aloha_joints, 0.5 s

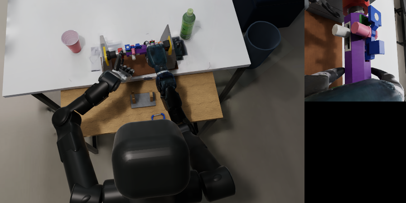R joints -44 4 4 14 -81 10 15, 613 -32 196, 60 51 -62, 71 3 71, 41, tips -20 93 157, -25 154 172, -25 101 110, -42 106 103, -57 111 98. L joints -65 29 -51 3 -142 -18 72, 594 76 197, 97 -25 2, 3 4 -100, 69, tips 7 82 167, 2 159 184, 26 102 112, 42 102 104, 58 110 101. Camera 7 -12 1219, 32 -2 -95, -11 -99 -1
[-1.139, 0.500, -0.889, 0.056, -2.475, -0.312, 1.252, 0.91, 0.007, 0.082, 0.167, 0.002, 0.159, 0.184, 0.026, 0.102, 0.112, 0.042, 0.102, 0.104, 0.058, 0.110, 0.101, -0.770, 0.070, 0.072, 0.251, -1.408, 0.182, 0.260, 0.55, -0.020, 0.093, 0.157, -0.025, 0.154, 0.172, -0.025, 0.101, 0.110, -0.042, 0.106, 0.103, -0.057, 0.111, 0.098]

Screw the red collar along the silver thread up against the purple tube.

[-1.200, 0.518, -0.959, 0.125, -2.559, -0.300, 1.190, 0.99, 0.007, 0.083, 0.167, 0.002, 0.159, 0.184, 0.026, 0.102, 0.112, 0.042, 0.102, 0.104, 0.058, 0.110, 0.101, -0.770, 0.072, 0.074, 0.251, -1.407, 0.180, 0.260, 0.00, -0.019, 0.092, 0.158, -0.025, 0.154, 0.172, -0.025, 0.101, 0.110, -0.042, 0.106, 0.103, -0.057, 0.111, 0.098]
